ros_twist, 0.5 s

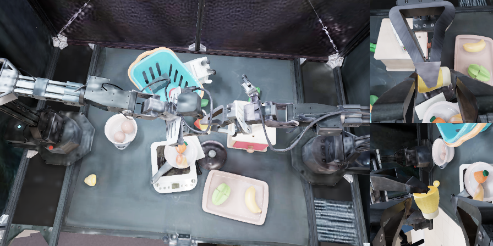R 5 -39 258, 1 88 -48, -1 -48 -88, 55. L -1 -26 268, 0 -83 -55, -100 -1 1, 38. Camera -234 21 923, 34 1 -94, 7 -100 2

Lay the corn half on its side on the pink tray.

right_twist: {linear: {x: 0.000, y: 0.014, z: -0.008}, angular: {x: 0.00, y: 0.00, z: 0.00}}
right_gripper: {position: 0.055}
left_twist: {linear: {x: 0.000, y: 0.000, z: -0.001}, angular: {x: 0.00, y: 0.00, z: 0.01}}
left_gripper: {position: 0.000}
